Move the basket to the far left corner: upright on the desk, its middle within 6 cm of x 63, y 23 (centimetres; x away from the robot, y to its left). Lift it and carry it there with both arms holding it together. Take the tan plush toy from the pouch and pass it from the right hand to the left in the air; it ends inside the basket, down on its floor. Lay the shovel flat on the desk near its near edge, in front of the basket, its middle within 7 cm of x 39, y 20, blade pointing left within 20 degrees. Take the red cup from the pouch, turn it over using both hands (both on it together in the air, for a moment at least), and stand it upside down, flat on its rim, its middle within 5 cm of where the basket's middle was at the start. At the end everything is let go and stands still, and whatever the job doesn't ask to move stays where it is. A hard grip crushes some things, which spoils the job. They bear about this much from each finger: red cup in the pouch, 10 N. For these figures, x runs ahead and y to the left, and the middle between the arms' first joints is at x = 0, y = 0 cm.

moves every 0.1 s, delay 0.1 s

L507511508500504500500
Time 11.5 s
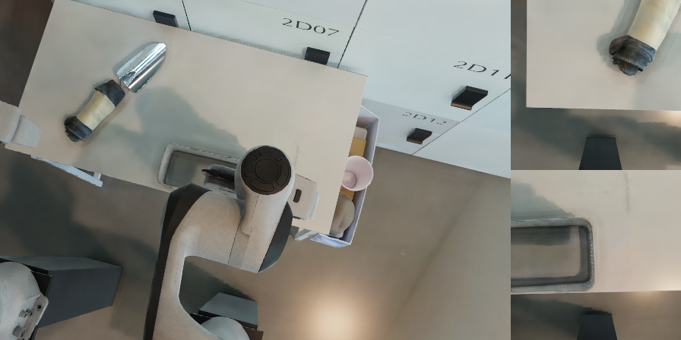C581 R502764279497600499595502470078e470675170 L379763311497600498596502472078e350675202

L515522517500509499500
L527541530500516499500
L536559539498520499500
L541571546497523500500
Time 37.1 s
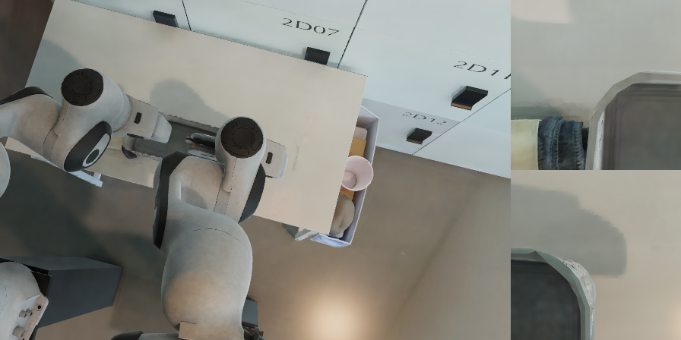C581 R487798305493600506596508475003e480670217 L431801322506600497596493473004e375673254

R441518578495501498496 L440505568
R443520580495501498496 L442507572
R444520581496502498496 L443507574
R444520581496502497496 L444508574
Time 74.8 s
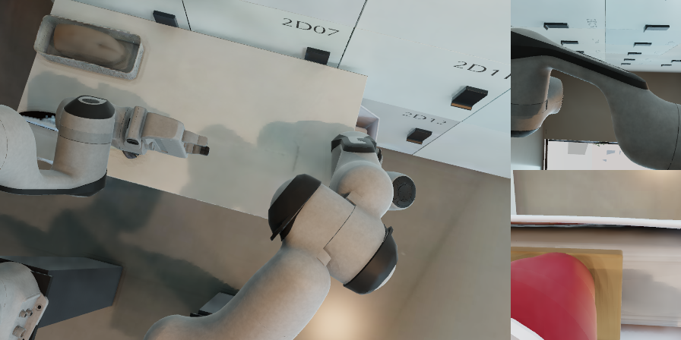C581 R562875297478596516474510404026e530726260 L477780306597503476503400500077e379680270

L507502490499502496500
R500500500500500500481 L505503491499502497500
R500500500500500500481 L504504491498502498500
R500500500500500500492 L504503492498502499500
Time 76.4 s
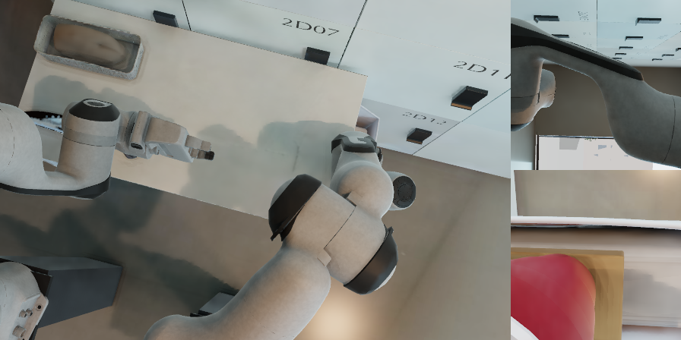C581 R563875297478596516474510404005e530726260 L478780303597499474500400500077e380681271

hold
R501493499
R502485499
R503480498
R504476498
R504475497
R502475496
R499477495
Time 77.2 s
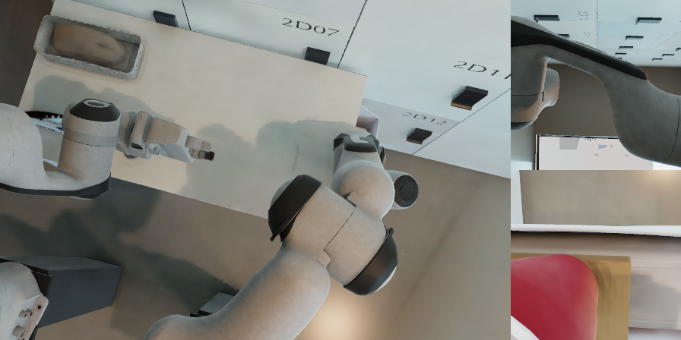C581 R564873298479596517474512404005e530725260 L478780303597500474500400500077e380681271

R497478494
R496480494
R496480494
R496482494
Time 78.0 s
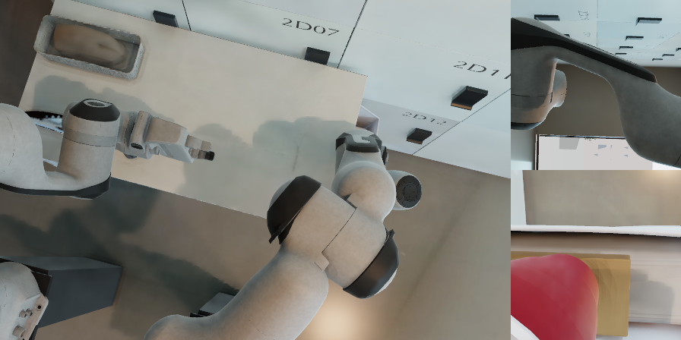C581 R565869298479596518474512404005e529722259 L478780303597500474500400501077e380681271

R498489497
R498494499
R498499500
R499503501
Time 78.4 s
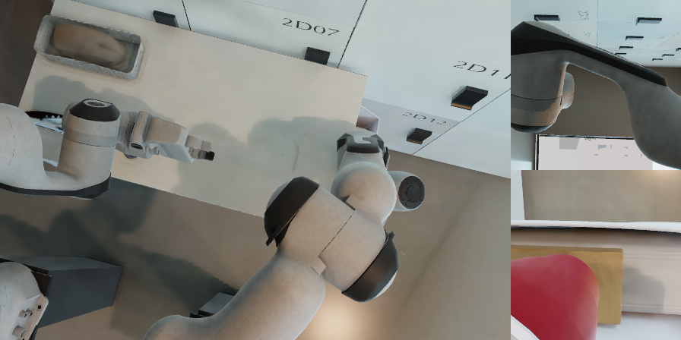C581 R564866297478596517474511404005e528718258 L478780303597500474500400501077e380681271

R500504501
R502504500
R503504500
R503504500
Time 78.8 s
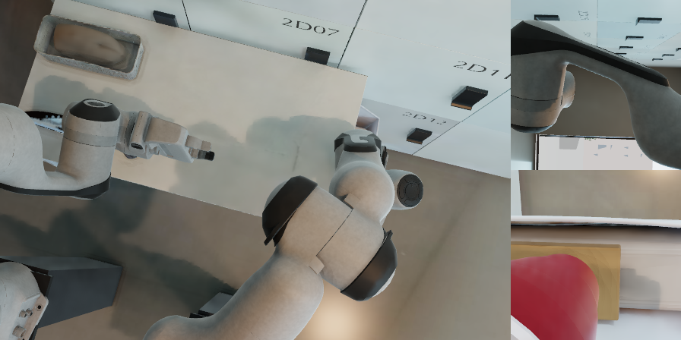C581 R563865297477596516474510404005e527718258 L478780303597500474500400501077e380681271

R502504501
R501504501
R501504502
R501504502
R501504502
R502503502
R502502502
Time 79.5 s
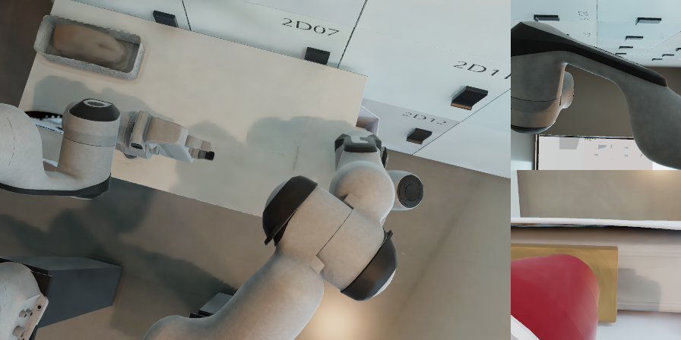C581 R564866296477596516474510404005e528718259 L479780303597499474500400500077e380681271

R502501502
R501501502
hold
hold
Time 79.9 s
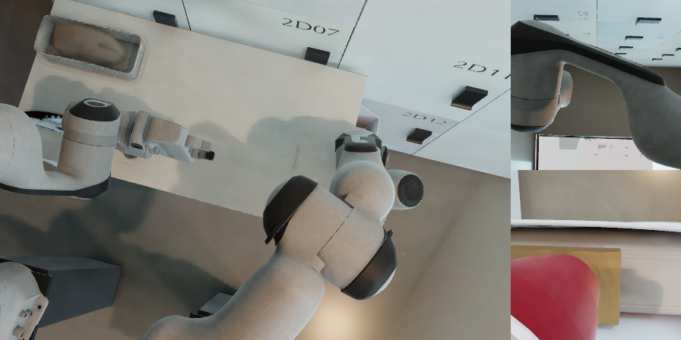C581 R564866297478596516474510404005e528719259 L479780303597499474500400500077e380681271

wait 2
R503486499501498500500
R507472498501497500500
R515451495502489499500
R521432492503483499500
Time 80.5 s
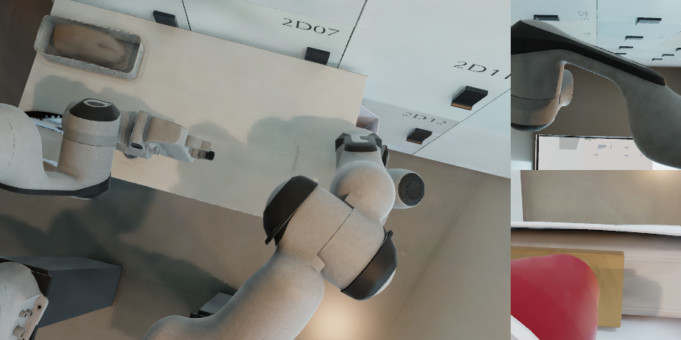C581 R565865297478596516477511403005e528718258 L479780303597499474500400500077e380681271

R523418489504477499500
R521411485504474499500
R517410483506471500500
R513412481507470501500
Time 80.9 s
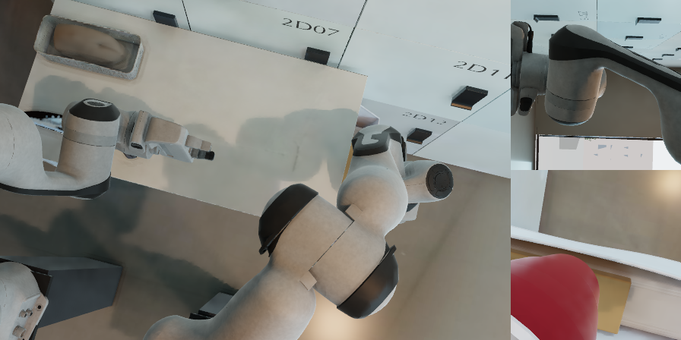C581 R576846297479597514499514401005e525707252 L479780303597499474500400500077e380681271

R505419481509468503500
R499425481511467505500
R490434482514467507500
R483441484516467509500
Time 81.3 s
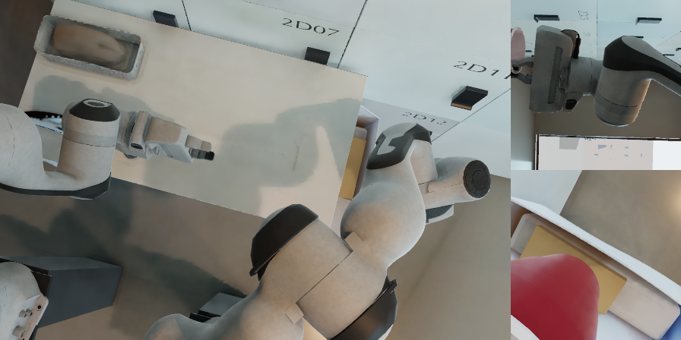C581 R582824295473595514529522407005e522695243 L478780303597500474500400500077e380681271

R479447485517467510500
R476450487517467511500
R475451488517468512500
R476451490518469512500
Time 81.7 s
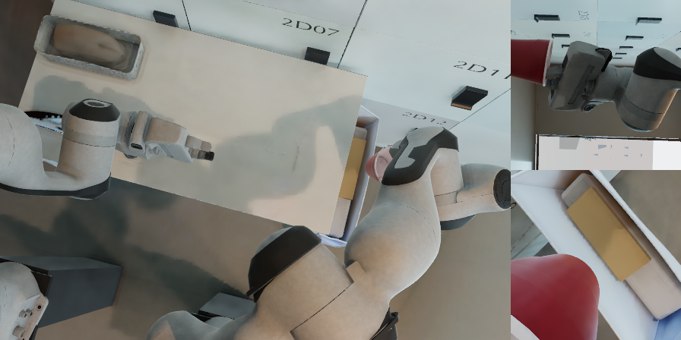C581 R579810291459590518553539425005e520689235 L478780303597500474500400501077e380681271

R473453494519470515500
R469456496519472517500
R462463499519475521500
R457470502519478524500
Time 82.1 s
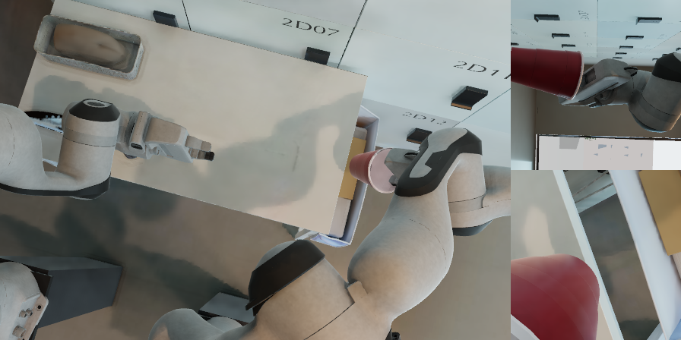C581 R572799289441579517564558450005e520686230 L478780303597500474500400500077e380681271

R451477506519482528500
R447484511518486532500
R446491515517489534500
R446496517517490536500
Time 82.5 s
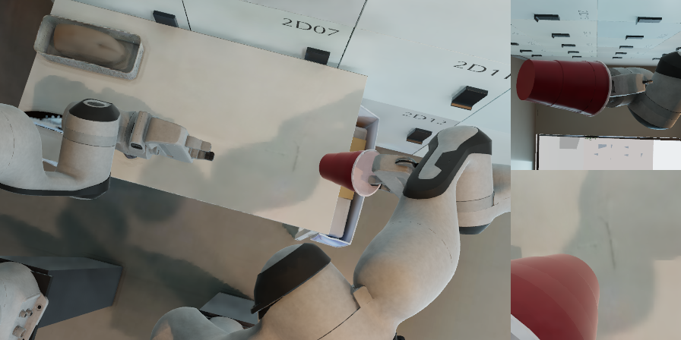C581 R558792289420559513553579471005e523688230 L478780303596500474500400500077e380681271

R447498517517491536500
R448497517516492537500
R451496516516493535500
R454494516515494534500
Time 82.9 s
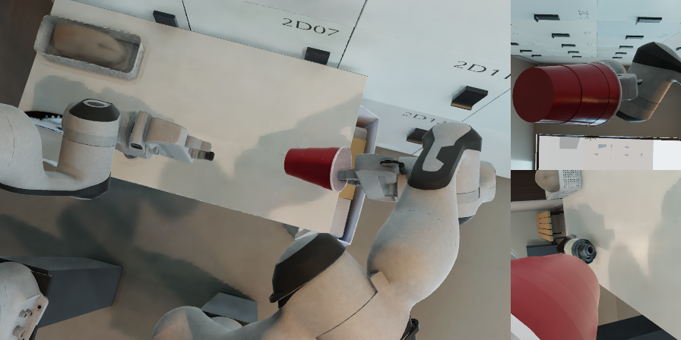C581 R541793293404527508526595484005e529695234 L478780303596500474500400500077e380681271

R462493514513496529500
R470492513512497525500
R479491511510499520500
R485489510509500516500
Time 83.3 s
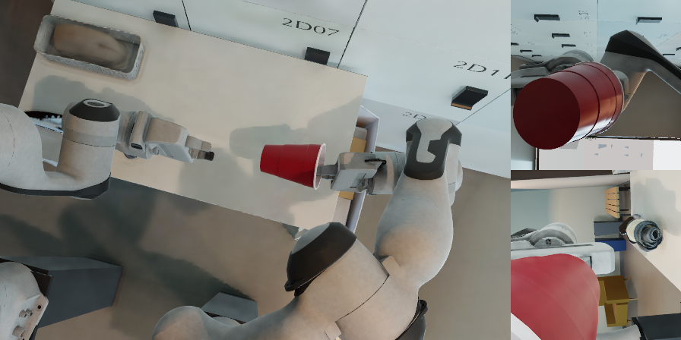C581 R528794295400501502501600493005e534703238 L478780303597500474500400500077e380681271

R490489508508501513500
R493489507507502511500
R495489507507503509500
R496489507506503508500
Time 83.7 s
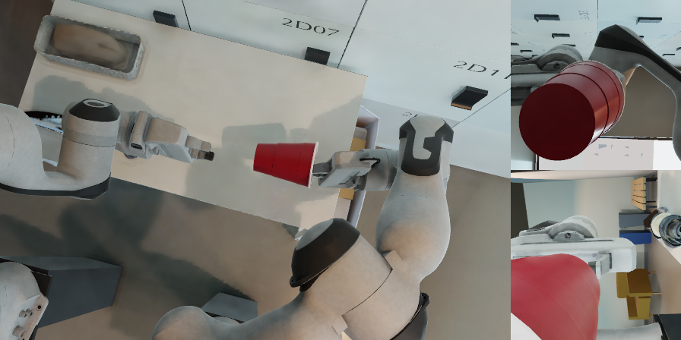C581 R525794296400492499492600496005e536706239 L478780303597500474500400500077e380681271

R496490506506503508500
R496490506506503508500
R497491506506503507500
R498491506505503506500
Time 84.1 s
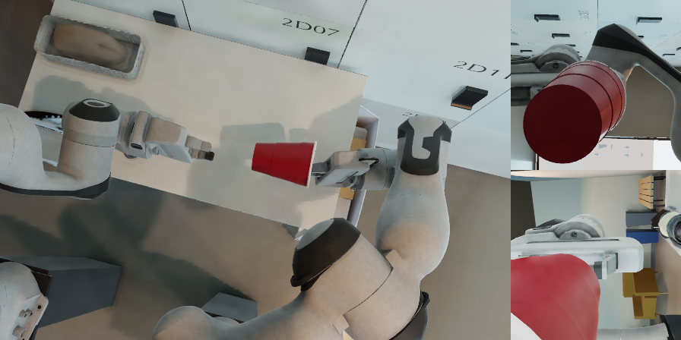C581 R524794296401489499489599497005e536707240 L478780303597500474500400500077e380681271

R499491506505503506500
R500491506505503506500
R500491506505503506500
R500493505504503504500
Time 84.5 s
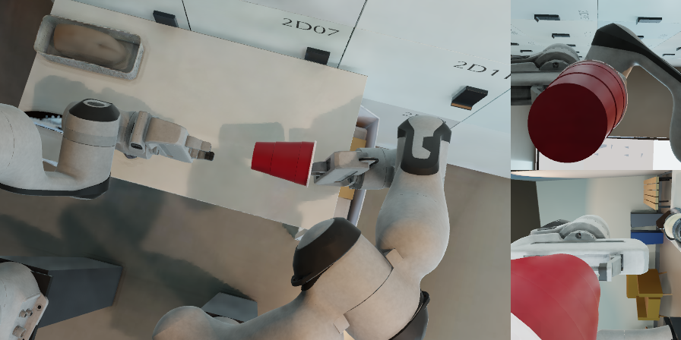C581 R524793297401487499487599499005e537707240 L478780303597500474500400500077e380681271

R500496503503502503500
R499498501
hold
hold
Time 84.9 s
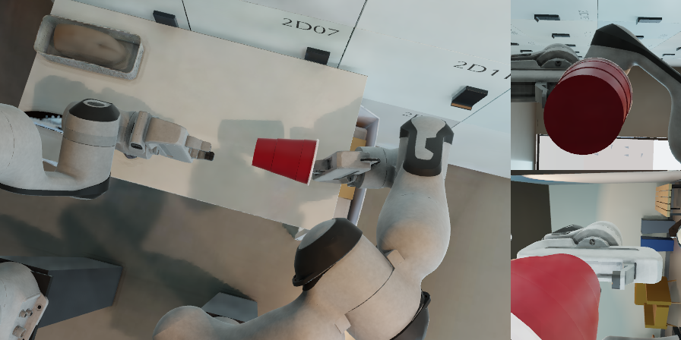C581 R524792298401484501484599502005e537707240 L478780303597500474500400500077e380681271

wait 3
L513502501500499499500
L527503503500498498500
L537504504500497498500
L545506506499495497500
L543508507498495496500
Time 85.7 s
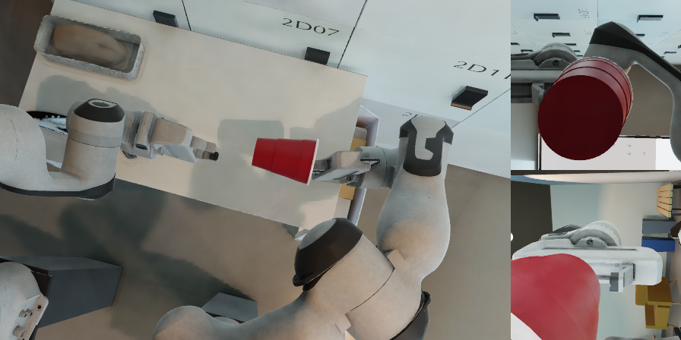C581 R523792298401484501484599503005e537708240 L482779303596500474500400499077e381681271

L538511508498495496500
L530512509498495496500
L525511510498495496500
L521510509499495496500
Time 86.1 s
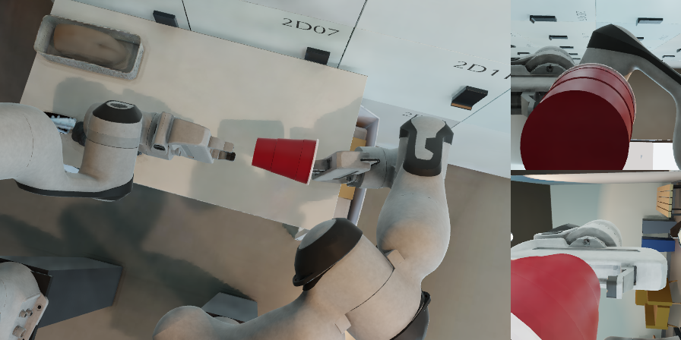C581 R523792298401484501484599503005e537708240 L490780303597499475499400500077e384684273

L519509508499495497500
L518508506500495497500
L518508506500495497500
L517507505500496497500
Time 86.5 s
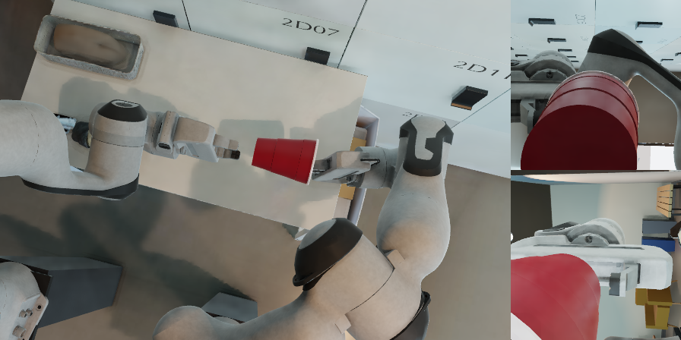C581 R523792298401484501484599503005e537708240 L492780304597498476499400501077e385685274

L515507505500496497500
L514508505500496497500
L513508505500496497500
L512508505500496497500
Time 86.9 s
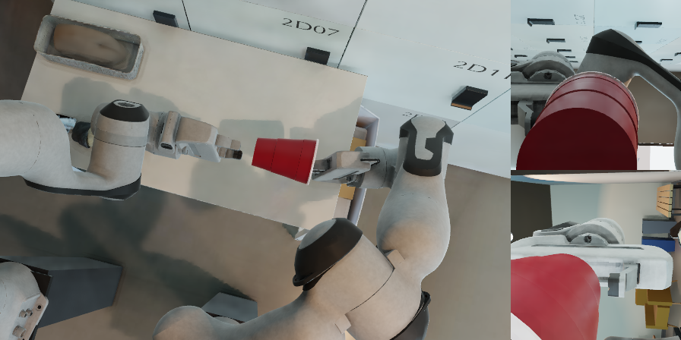C581 R523792298401484501484599503005e537708240 L493780304597498476498400501077e386685275

L512508505499496497500
L518507503499497498500
L521505501
L522502499
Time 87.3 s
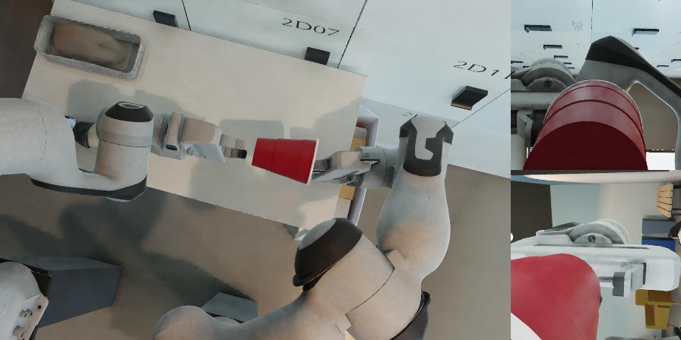C581 R523792298401484501484599503005e537708240 L496782304598496478497400501077e387687276

L522500498
L518499498
L514498499
L510499500
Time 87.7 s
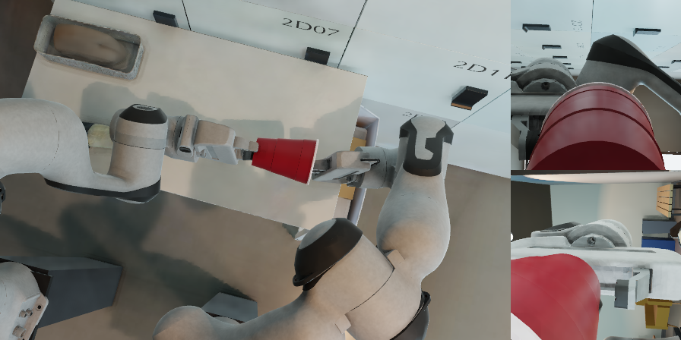C581 R523792298401484501484599503005e537708240 L502782303598496478496400502077e390689278

L507499501
L505499501
L505499500
L503499500
